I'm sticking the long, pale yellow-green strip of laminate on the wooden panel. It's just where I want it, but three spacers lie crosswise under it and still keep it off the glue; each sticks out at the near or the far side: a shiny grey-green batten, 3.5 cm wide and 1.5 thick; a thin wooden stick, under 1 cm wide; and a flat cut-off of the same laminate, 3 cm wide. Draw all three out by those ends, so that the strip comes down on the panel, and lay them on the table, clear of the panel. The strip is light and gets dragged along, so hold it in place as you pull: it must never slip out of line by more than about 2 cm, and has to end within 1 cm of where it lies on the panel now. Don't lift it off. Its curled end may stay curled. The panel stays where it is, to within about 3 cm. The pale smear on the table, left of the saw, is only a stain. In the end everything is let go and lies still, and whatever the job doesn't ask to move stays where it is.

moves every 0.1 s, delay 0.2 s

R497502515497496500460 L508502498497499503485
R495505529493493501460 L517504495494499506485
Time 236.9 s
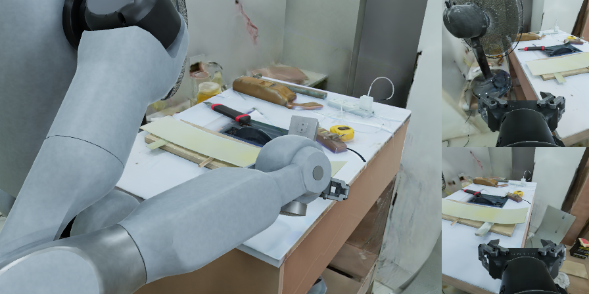C528 R547621442528559576594500465102e459580326 L407620541562558552564502423102e321571421

R494503538493490500460 L525500494494500506489e467481549
R496500525496493499460e562479483 L517499497497501504500e465470543
R493505522494493500460e580457482 L513505491496502506500
R492508528492492501460 L516505493493499507500
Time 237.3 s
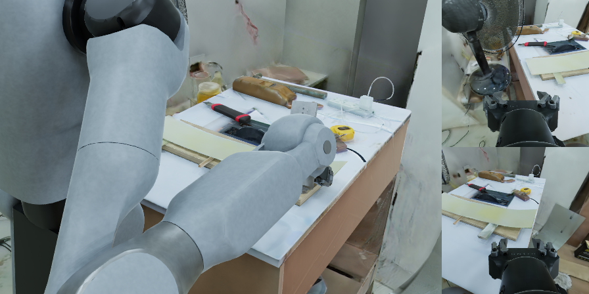C528 R546622453522565573596498473056e478579325 L412621541557566550566500425087e314568434

R490509533491488500465 L521505491493501508500e473452592
R495506520494492500478e569465514 L513504493496502506500
R497505521494494500493e562468523 L511503494496501505500
R494508528492492500500 L515504494494499506500e504482566
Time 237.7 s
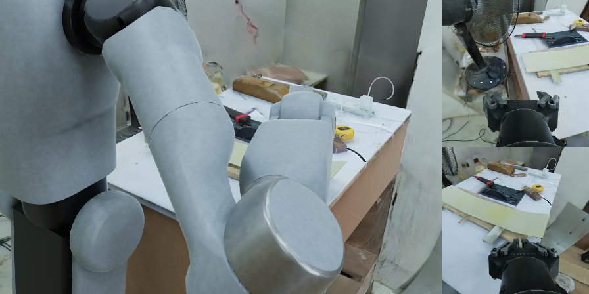C528 R543624464513571569599498483003e513563325 L418623538550575544566500425087e303553462

R496506534492490499500 L520502494494500507500e511481577
R500503521495494499500e547469535 L513501497497501505500
R502502522495494499500e538479536 L512501499497500505500
R496506529492492500500 L514504496494499506500
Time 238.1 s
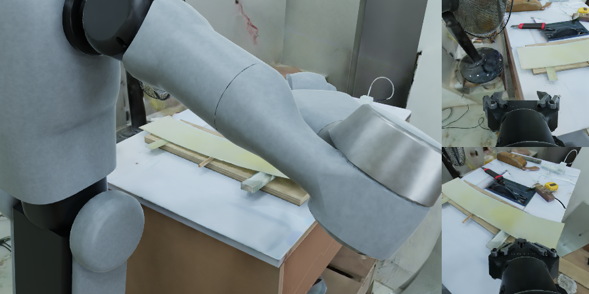C528 R540626475505577563600499494000e537553338 L424625536542582538567499426087e306545487

R497505539491490500500e548474566 L517502498495500507500e534459571
R501503531492492499500e541472557 L509502500497500505500e524469545
R503505537489489498500e545461572 L514503499496500505500
R505506542487487497500e547445590 L521507494493498507500
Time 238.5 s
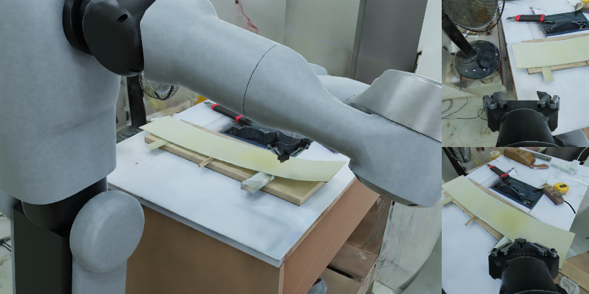C528 R536628482499580560600501501000e548548350 L430626534535588531568499427087e316535510

R508507545485486496500e544439600 L525505498495499508500
R515516536487488494500e535443590 L528506497493499509500
R524524525489492492500e524451574 L531507495491499511500
R526519512493496493500e512463546 L522504501496499507500
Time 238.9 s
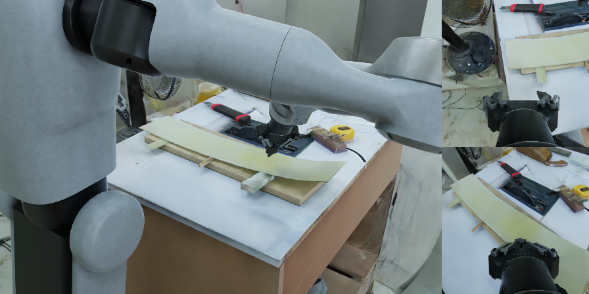C528 R530631494489584553599506512000e558543368 L438629531525594522570498428087e337519531

R516508501498499496500 L521504502496499506500
R503504495 L525507493491498510500
R500502497 L522502501495499506500
R501502497e501486506 L518505504496499505500
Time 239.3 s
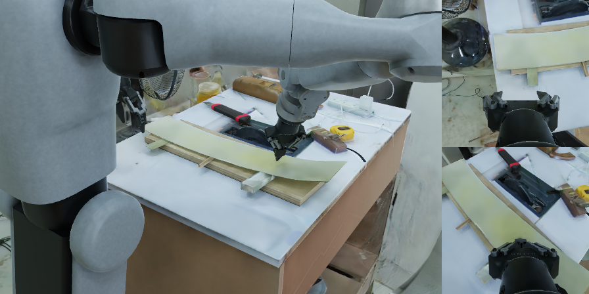C528 R536637498492588546599500517000e563531384 L447631527512599511571499430087e361510541

R501503497e501483508 L516510496492498508500
R502502497 L518507500494499506500e531508506
R500501498 L510509503498499503500e514513505
R499501499 L505512500
